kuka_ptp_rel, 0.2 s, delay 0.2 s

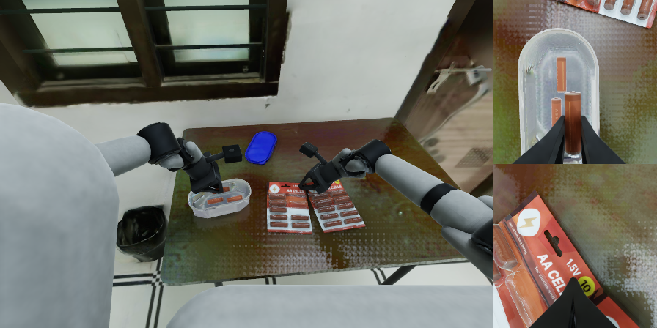R joints -23 31 -31 -82 15 40 -49, 549 -111 15, 15 61 -78, 77 -56 -30, 0. L joints -37 57 -52 -113 15 39 -44, 474 139 97, 10 -40 -91, -97 -25 0, 13. Torso joints 659. Base. Camera 64 61 613, 70 0 -72, 0 -100 0

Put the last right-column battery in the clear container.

L: PTP_REL {A1 0.01, A2 0.24, A3 0.08, A4 0.08, A5 0.00, A6 -0.18, A7 -0.09}
L: GRIP(0.0)
